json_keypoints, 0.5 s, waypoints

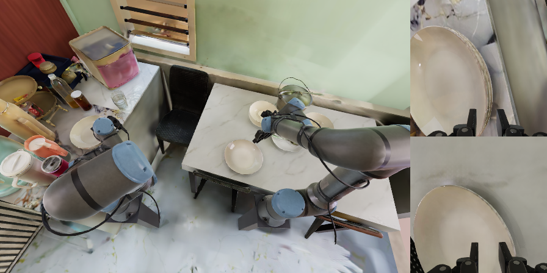R 384 -331 84, -22 48 -85, 35 -77 -53, 25. L 334 549 134, 30 45 -84, -43 -72 -54, 25. Camera -174 -13 1019, 52 -1 -85, 3 -100 3
{"right": {"points": [409.9, -388.9, 186.2, 376.0, -313.7, 96.2, 391.8, -348.4, 72.5]}, "left": {"points": [298.0, 494.8, 235.2, 323.9, 532.8, 122.1, 343.1, 565.2, 146.3]}}

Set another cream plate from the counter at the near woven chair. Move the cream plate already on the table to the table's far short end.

{"right": {"points": [382.2, -410.7, 182.8, 356.8, -332.1, 92.9, 368.7, -368.6, 69.0]}, "left": {"points": [304.2, 504.9, 214.7, 330.0, 542.7, 101.5, 349.3, 575.4, 125.9]}}
